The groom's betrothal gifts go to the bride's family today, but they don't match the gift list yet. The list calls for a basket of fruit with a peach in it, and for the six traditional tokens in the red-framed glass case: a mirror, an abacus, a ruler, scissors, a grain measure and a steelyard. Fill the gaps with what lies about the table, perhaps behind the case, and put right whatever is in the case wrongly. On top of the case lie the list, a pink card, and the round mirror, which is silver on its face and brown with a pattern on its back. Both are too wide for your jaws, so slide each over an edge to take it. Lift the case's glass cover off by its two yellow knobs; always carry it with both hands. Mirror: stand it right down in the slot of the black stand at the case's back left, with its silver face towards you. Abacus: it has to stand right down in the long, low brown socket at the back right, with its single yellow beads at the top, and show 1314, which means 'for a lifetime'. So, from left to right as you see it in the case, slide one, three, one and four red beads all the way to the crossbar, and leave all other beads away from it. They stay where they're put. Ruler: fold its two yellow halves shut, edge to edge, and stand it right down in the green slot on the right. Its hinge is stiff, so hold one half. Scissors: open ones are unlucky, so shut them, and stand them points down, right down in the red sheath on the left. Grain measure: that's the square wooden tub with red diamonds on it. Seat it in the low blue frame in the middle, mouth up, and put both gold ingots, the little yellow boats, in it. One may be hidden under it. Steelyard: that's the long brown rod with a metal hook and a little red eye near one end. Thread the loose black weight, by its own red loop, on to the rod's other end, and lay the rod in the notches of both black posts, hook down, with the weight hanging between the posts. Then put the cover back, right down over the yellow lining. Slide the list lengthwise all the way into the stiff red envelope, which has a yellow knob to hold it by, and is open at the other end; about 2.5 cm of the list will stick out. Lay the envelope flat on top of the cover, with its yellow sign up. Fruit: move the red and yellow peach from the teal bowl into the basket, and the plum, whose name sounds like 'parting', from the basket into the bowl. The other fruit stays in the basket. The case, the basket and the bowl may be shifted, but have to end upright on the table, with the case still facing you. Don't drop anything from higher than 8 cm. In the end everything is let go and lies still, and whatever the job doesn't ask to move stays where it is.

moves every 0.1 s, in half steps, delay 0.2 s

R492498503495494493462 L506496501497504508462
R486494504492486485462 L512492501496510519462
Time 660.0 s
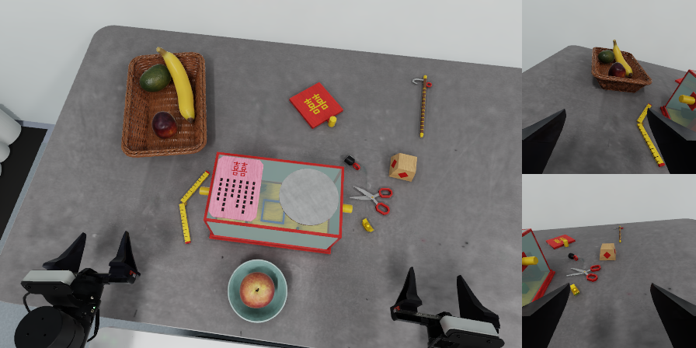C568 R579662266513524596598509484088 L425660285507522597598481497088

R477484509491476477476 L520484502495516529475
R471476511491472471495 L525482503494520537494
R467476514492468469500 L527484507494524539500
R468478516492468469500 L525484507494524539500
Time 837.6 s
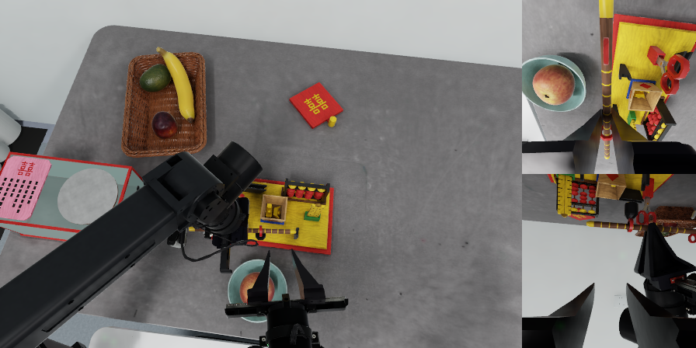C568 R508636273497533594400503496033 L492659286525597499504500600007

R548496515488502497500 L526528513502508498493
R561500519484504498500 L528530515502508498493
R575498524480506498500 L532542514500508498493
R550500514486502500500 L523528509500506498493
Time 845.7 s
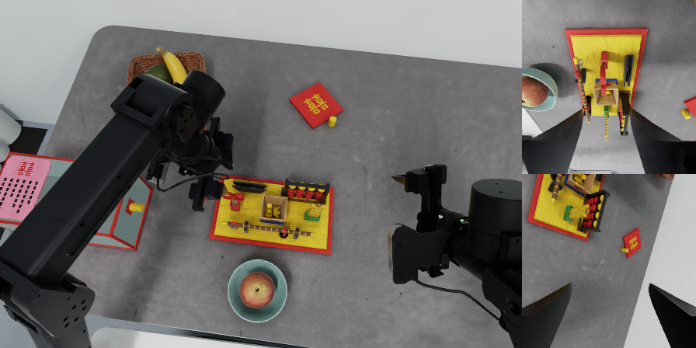C568 R553632292479575562486435575084 L482651309533594496514499599049

R471490528498516520500 L452500524503504492500
R465492530497520523500 L431500534505502491500
R476492523498516516500 L452500524504502496500
R475490525498516516500 L460496519505504493500
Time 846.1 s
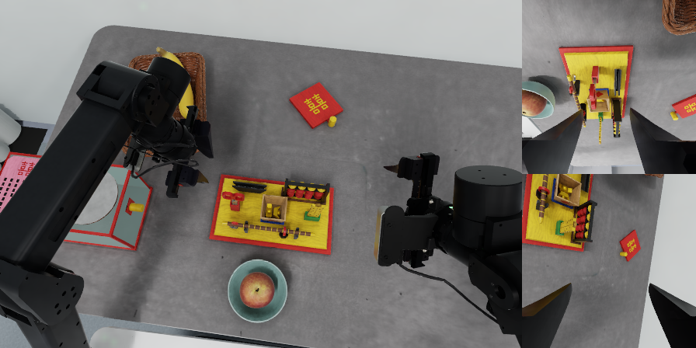C568 R550632295477575562498436577084 L474650313537593496516498599049

R469492528496516519500 L450496520505504491500
R461492531497518523500 L431498528507502493500
R474494521498514516500 L452498518505502495500
R472492521498516518500 L457498513505504493500
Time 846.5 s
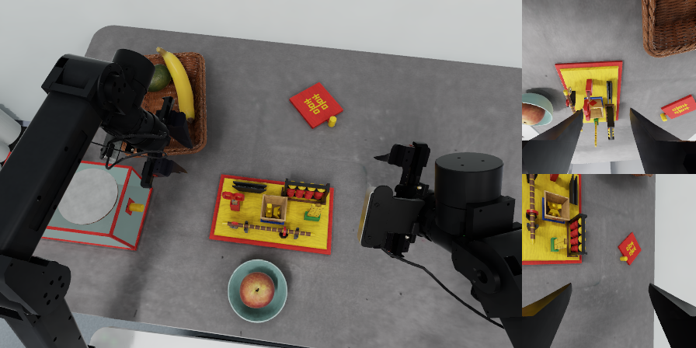C568 R544631299474575561514440579084 L461650319540591500515493599049

R467492526496518521500 L447498514507504491500
R459492529497518523500 L428500518509502493500
R473494523498514516500 L451500512507502495500
R470494522498514516500 L457498509507504495500
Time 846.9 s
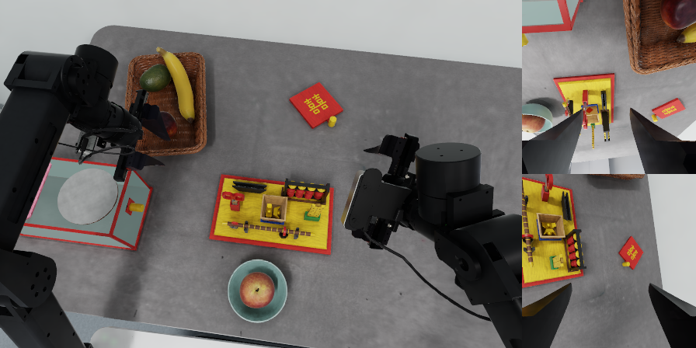C568 R539631302472574561527445579084 L450650323544590504515489598049

R463494524496516519500 L447496510509504493500
R455494527495518523500 L427496512513502492500
R470494522496514517500 L451498508509502495500
R470496520496516517500 L456496505509504495500
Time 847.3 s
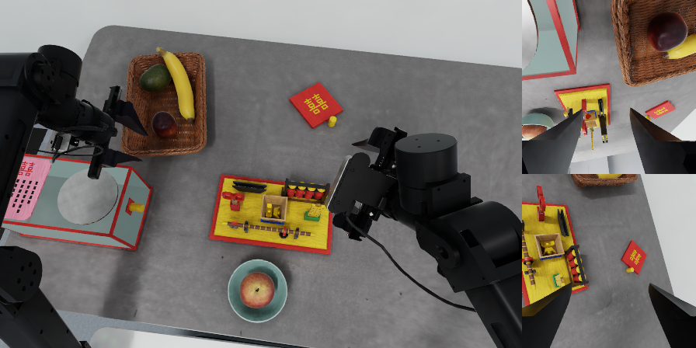C568 R533631305470574561539451578084 L439650325547588508515483597049

R462496522496518519500 L446494504511504495500
R452498524495518523500 L426494505513500494500
R468496520498514516500 L450496504510500497500
R466496518496514517500 L456496499512502497500
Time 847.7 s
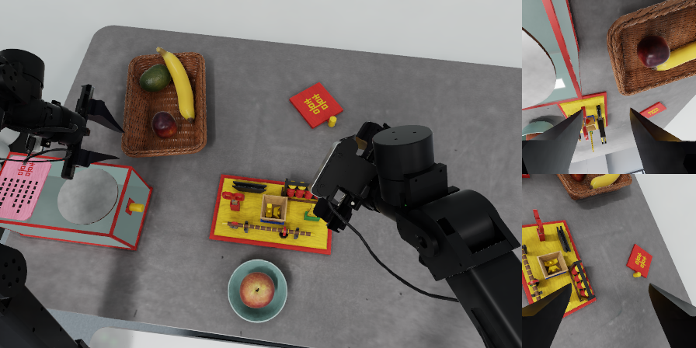C568 R527632308468573560551460576084 L427649327549586514514477596049

R458496521494516521500 L445496496513502494500
R450500522493518523500 L425494497516500496500
R466498518496514517500 L449492498514502498500
R466496516498514516500 L457492497514502498500
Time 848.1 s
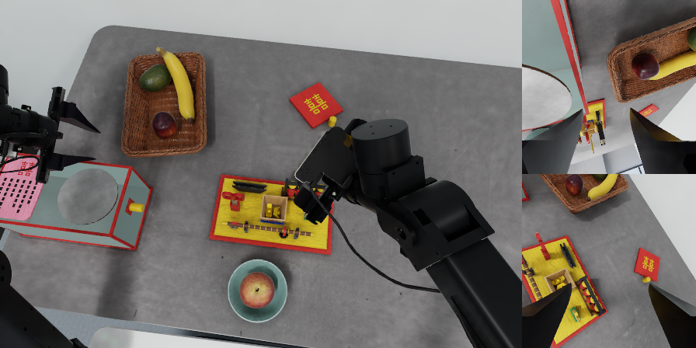C568 R521633310466573559561469573084 L415649326551584520512471595049

R458498519496516519500 L447492494516502496500
R448500520493518523500 L428492488518500498500
R464498516496514517500 L451492492514500498500
R463498514496514517500 L459494491514502498500
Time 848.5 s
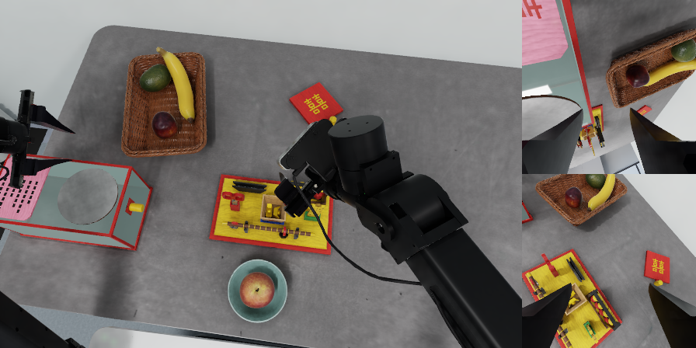C568 R514633312463572559570479569084 L404648325551582527511463592049

R455498515494516519500 L448492486518502498500
R448502516493518523500 L429492480520498500500
R463502512496514517500 L452492487514500500500
R463500512496514517500 L460490486514502502500
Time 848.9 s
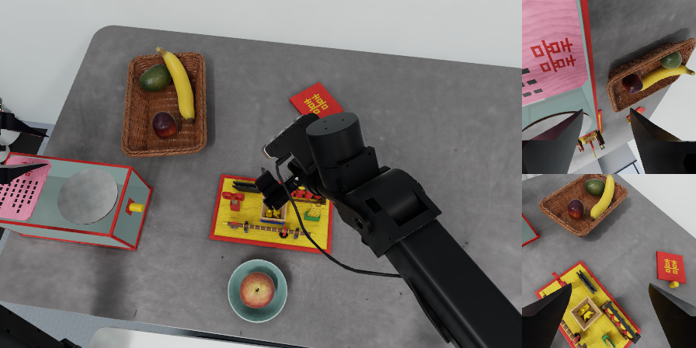C568 R507634313461571558577490563084 L392648322551579535509455589049

R455500513494516519500 L452490483518500502500
R445504514490518521500 L433492474521498504500
R461502511494512515500 L454492483517500504500
R463504510494514517500 L462496484517500504500
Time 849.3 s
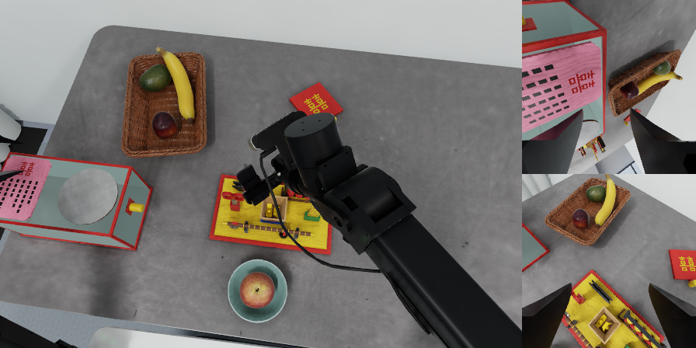C568 R500635314458570558582502557084 L382647318549576542508448585049

R455504509494516519500 L453500477521500504500
R443506509492518521500 L434502467523496507500
R459504509494512515500 L453498479517498506500
R461502509494514517500 L462504482517500508500
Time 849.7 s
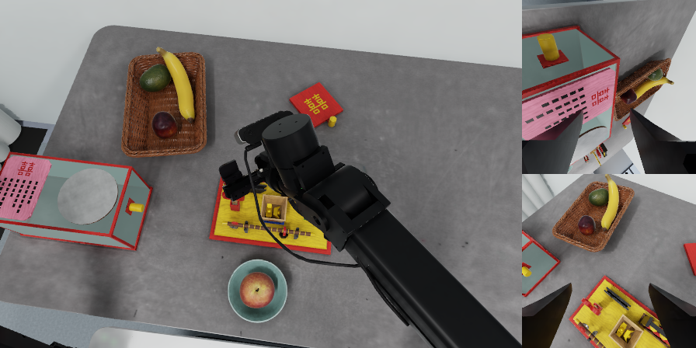C568 R492637315456570557586514550084 L372648313547573550507441580049

R455506507492516519500 L457510475519500508500
R442510505490518521500 L442516464521496510500
R458506505494512515500 L459506477517498508500
R452506504492516519500 L481526492513502507500
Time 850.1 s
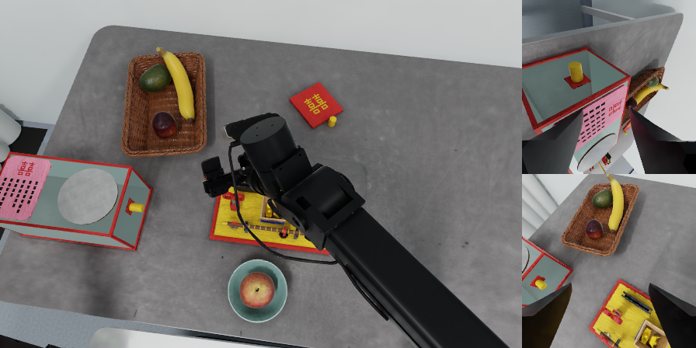C568 R485639314454569556587526541084 L362651307542571557507435575049

R438510503487522524500 L492550499511504505500
R444510500490516519500 L490542499508502503500
R443514497488518521500 L490532503506500503500
R436512499485522526500 L497530506506500503500
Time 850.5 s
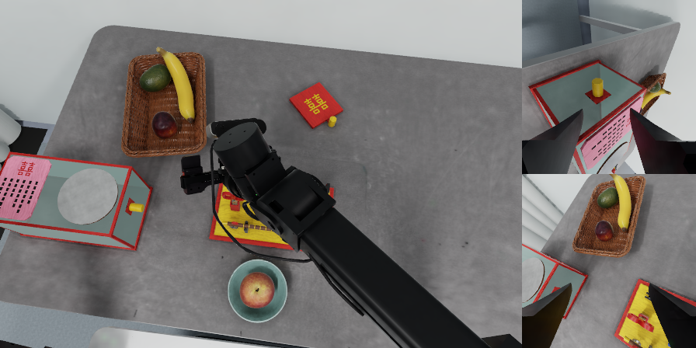C568 R476641313451568554587538531084 L358658303540569560508432572049

R445510498488518521500 L499524506
R445516492486518520500 L499508506
R437516493485522524500 L501498506
R445516494488516519500 L502496504
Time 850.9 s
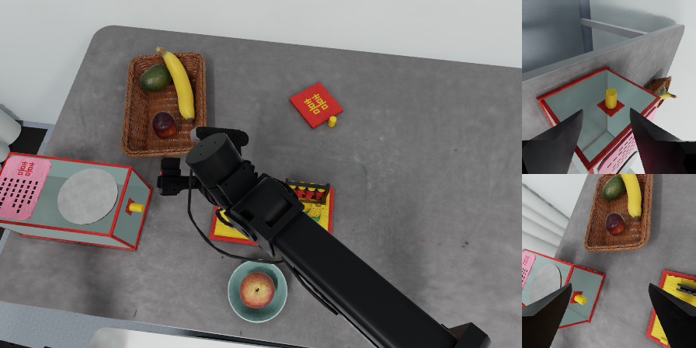C568 R467644311448567553584550519084 L357664303539569561509431572049

R444518488486516520500 L503496506
R438516489485520524500 L501494506
R447514490488518519500 L501494506
R444520482486518520500 L500494504
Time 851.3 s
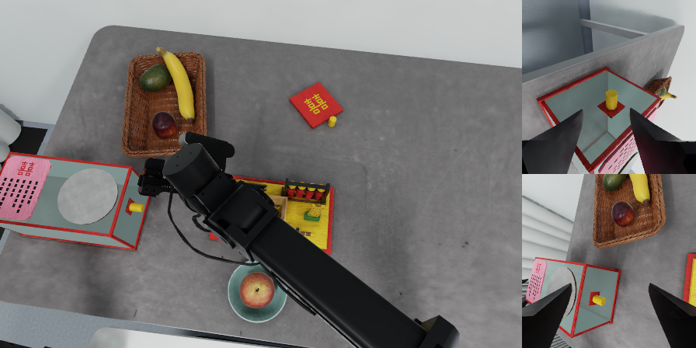C568 R457647309445566551578562503084 L357664303539569561510431571049

R440520485482522522500 L500496502
R448516488486516520500
R448522482486516518500
R448520482484518520500
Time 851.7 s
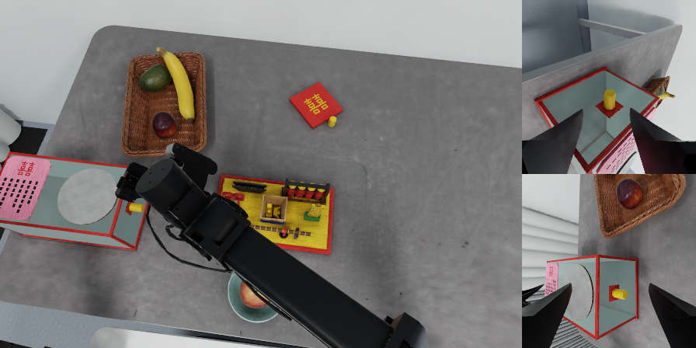C568 R446650304442565550570571489084 L357664304539568562509430571049

R449520480486516518500
R456518481488514516500
R465514490491514513500
R469514494493512511500
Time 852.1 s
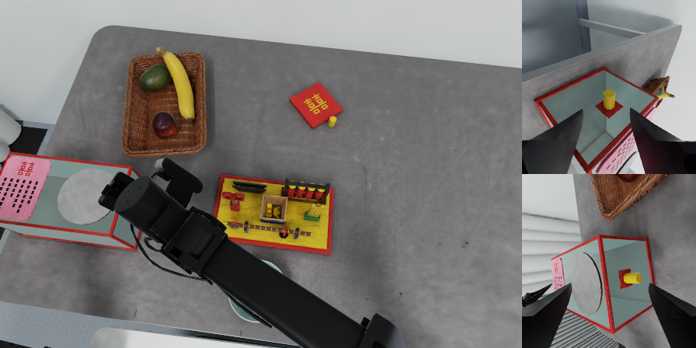C568 R438654299439564547561576475084 L357664304539568562509430571049

R473514493493510509500
R479510494495508509500
R481510496497508506500
R481510496499506506500
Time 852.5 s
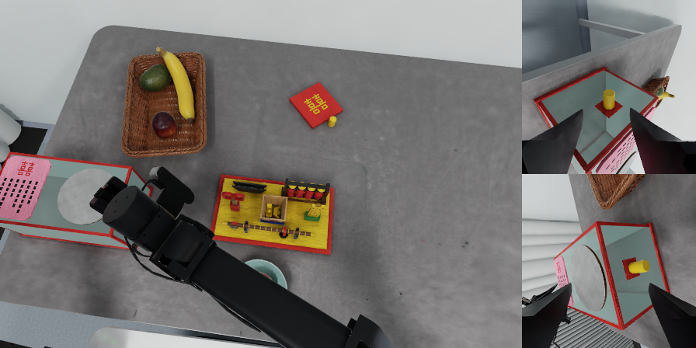C568 R434655297438563547555577468084 L357664304539568562509430571049

R481514496498506504500
R481512496498506504500
R486512498498506502500
R490508499
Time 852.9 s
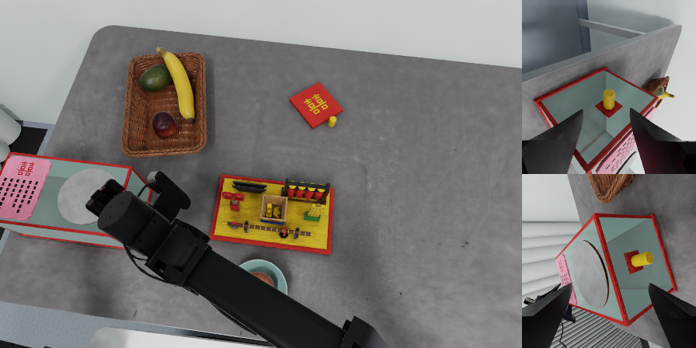C568 R431656296437562547550578464084 L357664304539568562509430571049

R494506503
R495508505
R495508505
R496508500
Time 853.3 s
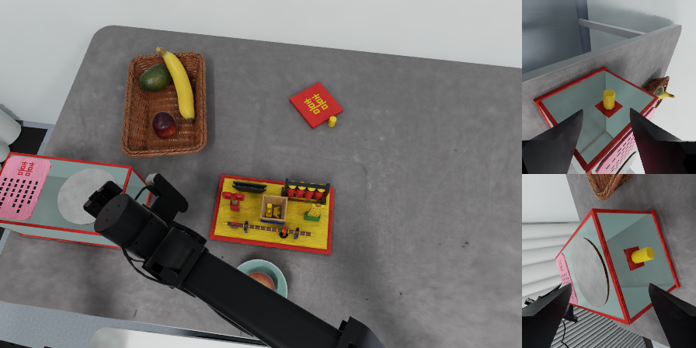C568 R430656295437562547549579462084 L357664304539568562509430571049

R498504500
hold
hold
hold
